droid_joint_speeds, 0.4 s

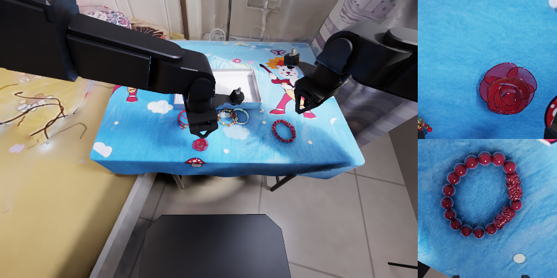R joints -67 50 79 -109 -75 -22 88, 513 -230 123, 0 0 -100, 57 -82 0, 30. L joints 86 -22 -112 104 82 7 -68, 482 44 82, 1 -1 -100, -98 -22 0, 64. Torso joints 160. Base. Camera 217 26 469, 50 -1 -87, -1 -100 0

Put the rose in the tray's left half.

[0.00, 0.00, 0.00, 0.00, 0.00, 0.00, 0.00, 0.71, -0.05, 0.00, -0.01, 0.05, -0.02, 0.08, 0.00, 0.35, 0.000, 0.000, 0.000, 0.000]
